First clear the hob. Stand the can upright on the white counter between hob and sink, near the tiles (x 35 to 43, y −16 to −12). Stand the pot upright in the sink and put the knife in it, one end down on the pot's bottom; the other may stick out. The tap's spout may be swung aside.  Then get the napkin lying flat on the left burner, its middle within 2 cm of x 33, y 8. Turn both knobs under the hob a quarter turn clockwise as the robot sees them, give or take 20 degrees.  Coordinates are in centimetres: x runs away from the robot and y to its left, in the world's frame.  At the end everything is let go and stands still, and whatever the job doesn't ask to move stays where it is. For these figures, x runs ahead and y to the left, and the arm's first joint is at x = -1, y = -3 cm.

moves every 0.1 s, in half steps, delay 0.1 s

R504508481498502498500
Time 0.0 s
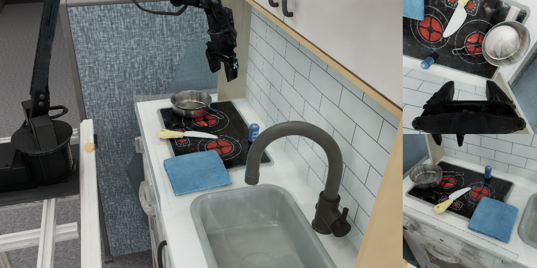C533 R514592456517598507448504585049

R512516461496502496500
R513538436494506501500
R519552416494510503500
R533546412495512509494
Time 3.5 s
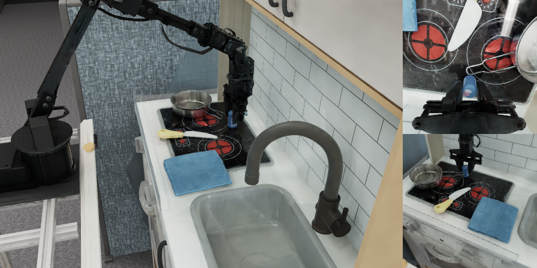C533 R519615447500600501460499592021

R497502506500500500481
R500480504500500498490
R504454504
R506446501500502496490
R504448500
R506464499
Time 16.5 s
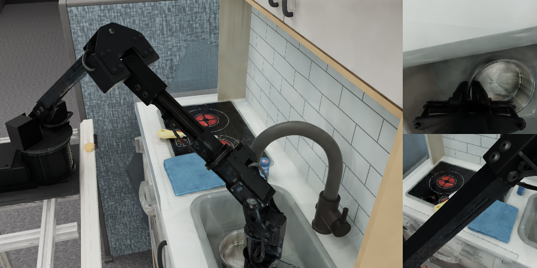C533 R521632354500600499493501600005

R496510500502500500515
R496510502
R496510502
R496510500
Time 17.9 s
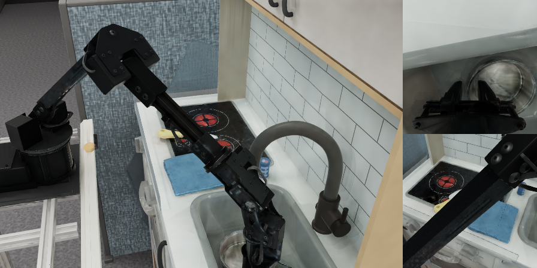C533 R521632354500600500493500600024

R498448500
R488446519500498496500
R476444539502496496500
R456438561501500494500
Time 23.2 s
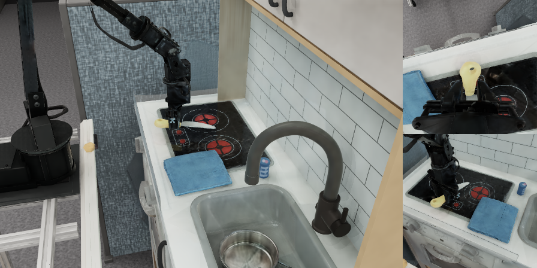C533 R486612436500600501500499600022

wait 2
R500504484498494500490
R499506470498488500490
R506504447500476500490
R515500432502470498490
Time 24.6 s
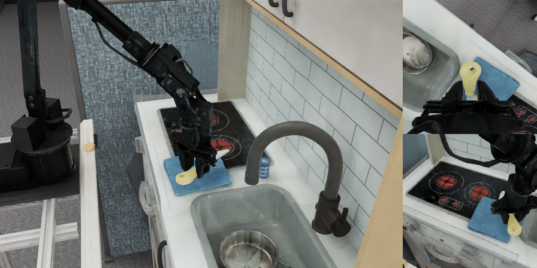C533 R499610394506600504424502565022

R549522378514462495490
R551528394517472494490
R550538424519490494490
R547548447519508494490
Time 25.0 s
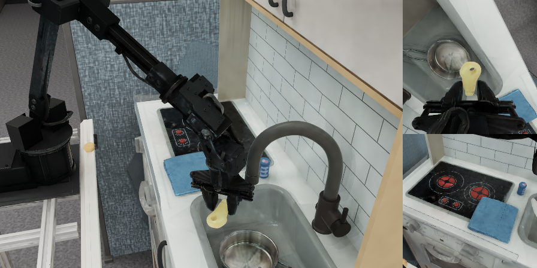C533 R512612371509598515407503537022

R541558472521526494490
R539566488519540494490
R526562495516534498490
R516552498510522499490
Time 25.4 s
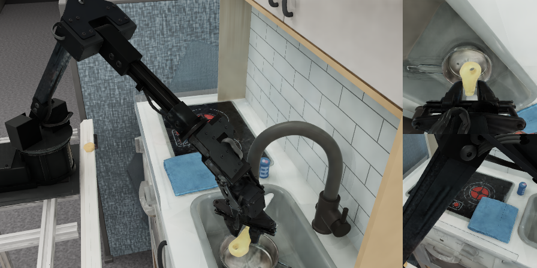C533 R520621367518595526415501553022

R506548499506510499490
R502546500
R500540500
R498532500
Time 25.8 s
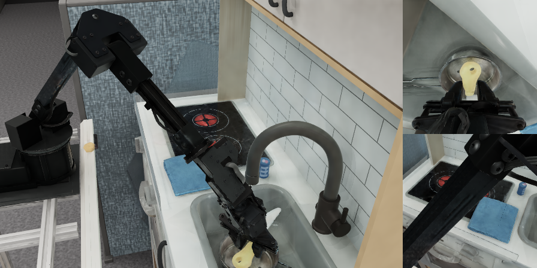C533 R522628367520594528420499559022

R500518498500498498515
R500510498500498498515
R500508498500500500513
R498508498
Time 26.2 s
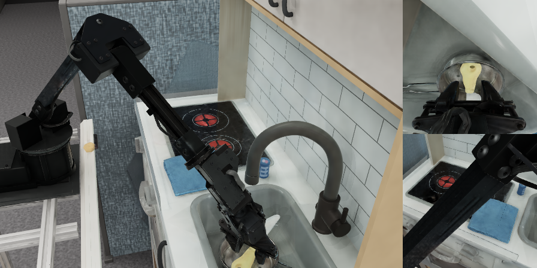C533 R522631367520594528419500559035

R500508498
R500508498
R498506498
hold
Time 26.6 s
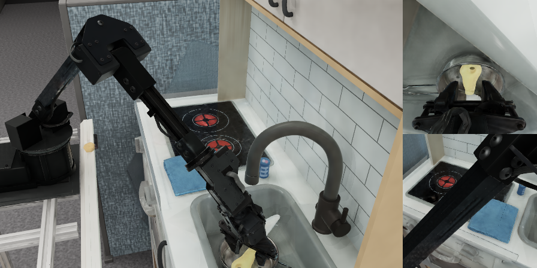C533 R522631367520594528419500559036

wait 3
R498476498
R496452498500500502500
R480448502499502508500
R472440503497504508500
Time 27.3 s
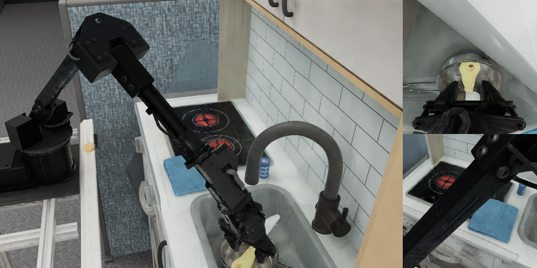C533 R522628367520594529420499560036

R457438511494502515500
R444438522492502521500
R442450538488506519500
R445462552484510518500
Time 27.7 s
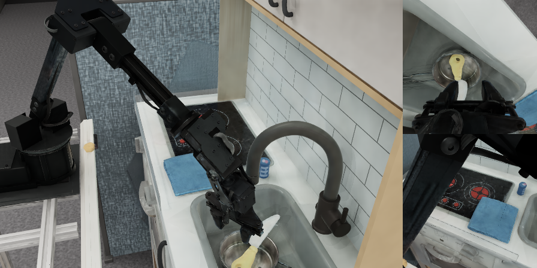C533 R513617368511596525423493563036

R449472584484520516500
R460472613481526512500
R468474632483528508500
R474476637482530504500
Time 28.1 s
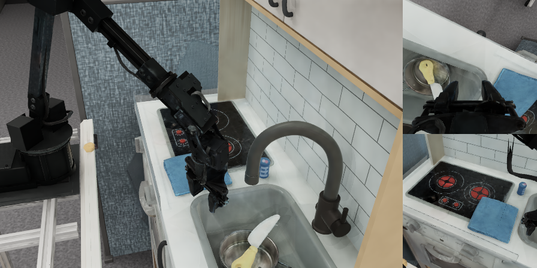C533 R503613383503599514441491580036

R476480633484528502500
R475482629486524501500
R479486605488518503500
R479488587490512505500
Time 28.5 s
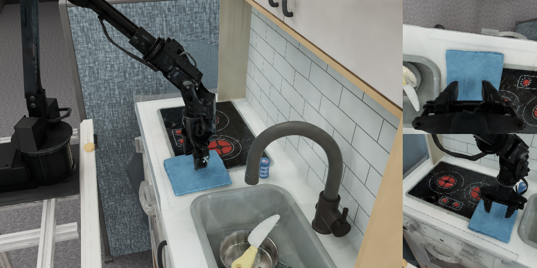C533 R498610405502600505466496594036

R488490558494506503500
R494490539496500500500
R498494520
R497496508
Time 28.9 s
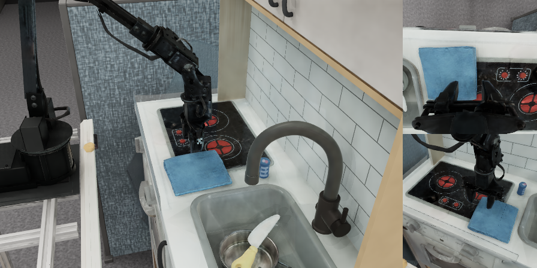C533 R497610414501600502472498596036

R494496505
R494496503
R496496502
R498496502
R498496502
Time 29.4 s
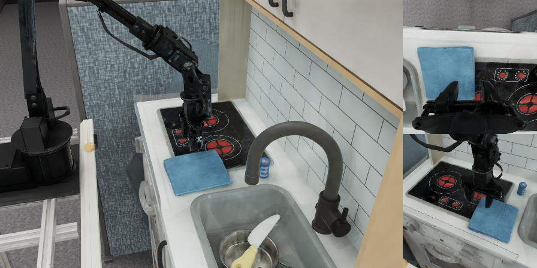C533 R496609415501600501472499596036

hold
hold
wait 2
R496526500
R492552503500500502500
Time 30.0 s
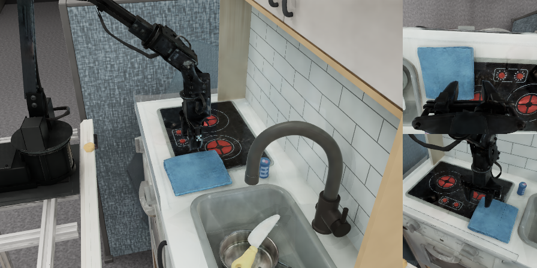C533 R496609416501600501471499596036

R492556501
R490554501501500506500
R494534501500500504464
R496516500500500504464
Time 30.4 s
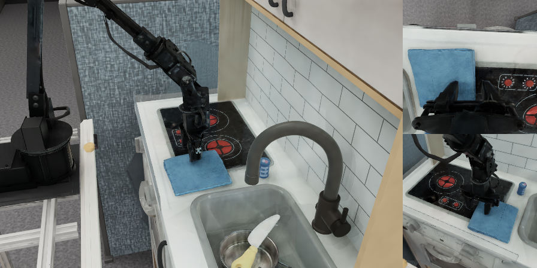C533 R496616415502600500471501596029

R496508500500498502478
R496508498502500502493
R498508498502500502493
R496508498500500502493
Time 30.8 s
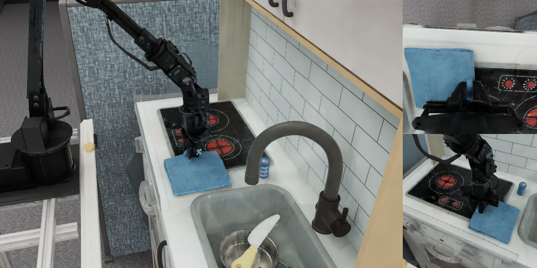C533 R496617416502600500471501596008

R504484498
R512462497500502498493
R512468497
R508482497
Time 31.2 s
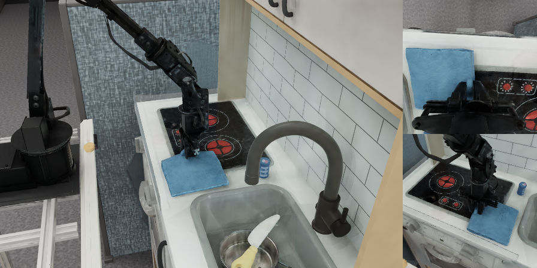C533 R495616416498600500470500595008

R506488499
R506490499
R506488501
R506490499
R504494500
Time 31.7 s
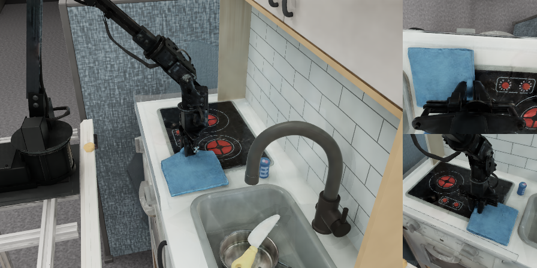C533 R495615416499600500470500595008

R504496500
hold
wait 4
R500500518
R502498536
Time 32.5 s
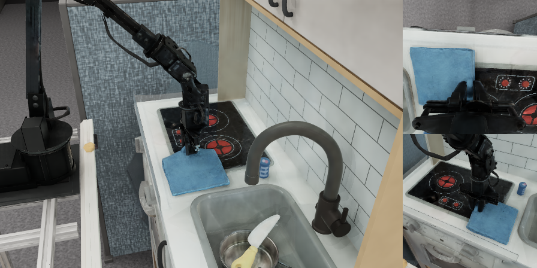C533 R496615416500600500471500596008

R505494564
R505490588
R505492604500492502493
R505498608498490502493
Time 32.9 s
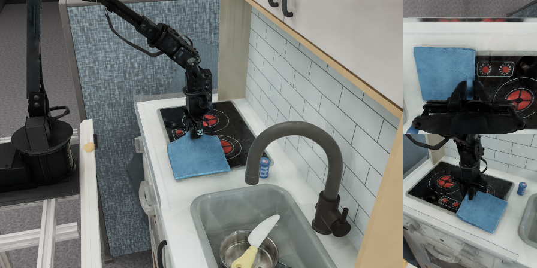C533 R498611427502600502475499597008

R503510608498490502493
R503520606498492502493
R501530602498492504493
R501536600496492502493
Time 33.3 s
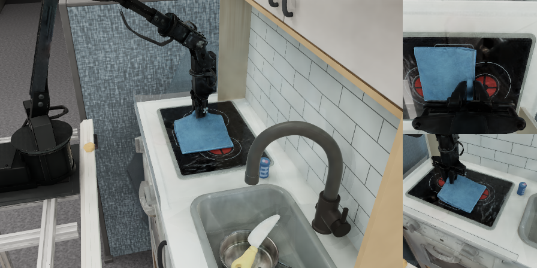C533 R500611447501600502475498597008

R499536585496494502493
R497534571496492502493
R495526547496494502493
R495518529
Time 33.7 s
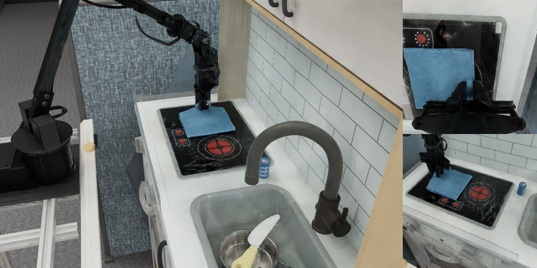C533 R502616462501600502473498596008

R495514513498496502519
R496510504498498500519
R496508500498498500514
R498506500
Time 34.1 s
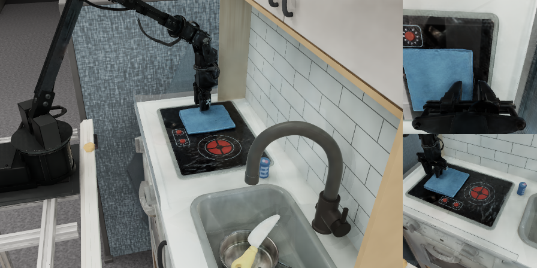C533 R501617465500600502473498596025

R498506500
R498508500
R496508500
R498506500
R498504500
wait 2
R502480500
R502458500502500498500
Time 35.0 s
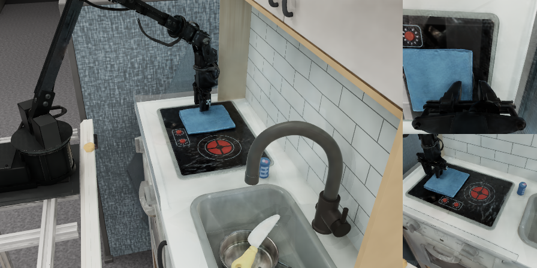C533 R501617465500600501472499596025

R497452486502502498500
R493452473500504498500
R481446454501504494500
R469446439503502492500
